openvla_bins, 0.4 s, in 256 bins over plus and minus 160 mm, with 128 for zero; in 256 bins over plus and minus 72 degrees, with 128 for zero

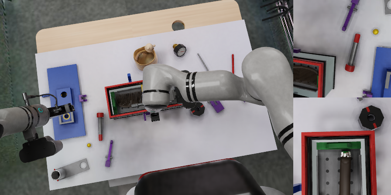R 19 37 890, 0 17 99, 18 97 -16, 6. L -235 36 830, 25 -6 97, -92 29 26, 15. Camera 984, 0 -18 -98

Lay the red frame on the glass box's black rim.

129 128 132 128 128 128 0 128 128 128 128 128 128 58
